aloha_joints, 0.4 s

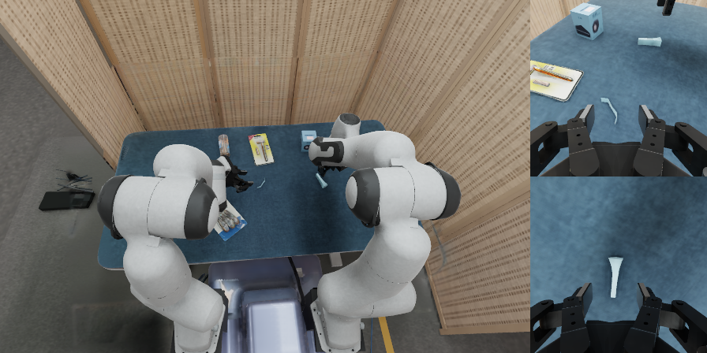R joints -1 13 -1 -131 1 144 100, 532 -271 125, 0 0 -100, -54 84 0, 50. L joints -26 7 17 -146 -101 139 98, 484 84 140, 36 -68 -63, -88 -47 1, 50. Camera -109 41 1140, 51 -3 -86, -1 -100 3
[-0.447, 0.115, 0.292, -2.541, -1.763, 2.434, 1.705, 0.58, -0.009, 0.220, -0.026, -2.284, 0.009, 2.505, 1.748, 0.58]

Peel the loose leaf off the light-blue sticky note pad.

[-0.447, 0.117, 0.291, -2.537, -1.763, 2.434, 1.705, 0.59, -0.010, 0.226, -0.026, -2.281, 0.010, 2.507, 1.746, 0.58]
